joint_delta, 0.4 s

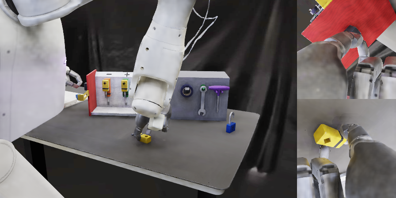R joints 124 -52 -95 115 -71 -44 -13, 301 -279 18, -4 28 -96, -98 16 9, 36, tips -45 -77 198, -42 -120 196, -23 -77 97, -3 -80 91, 15 -86 82. L joints 61 -61 -9 110 -67 -35 -13, 425 100 113, 22 -76 -61, 94 33 -7, 0, tips -35 95 189, -36 99 189, -20 77 100, 0 78 93, 19 82 85. Camera -416 -695 397, 84 46 -29, 48 -87 0

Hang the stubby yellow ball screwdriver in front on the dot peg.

R483469529490468524486464t504491496i502506498m500500500l500500500 Li500500500
